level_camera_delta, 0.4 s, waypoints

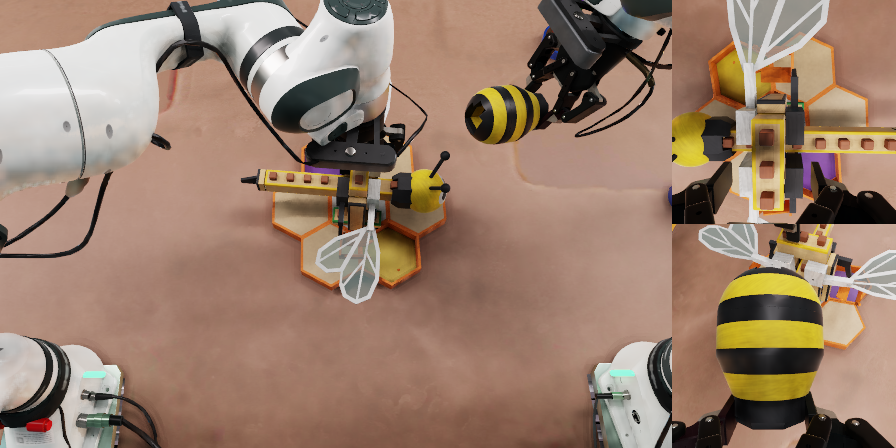R 301 742 475, -42 88 -22, -30 9 95, 57. L 23 807 423, 0 100 -1, -100 1 9, 69. Camera 1042, -1 93 36, 100 2 0

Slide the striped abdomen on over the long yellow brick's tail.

R500500500500500500460 L506531505501501500499
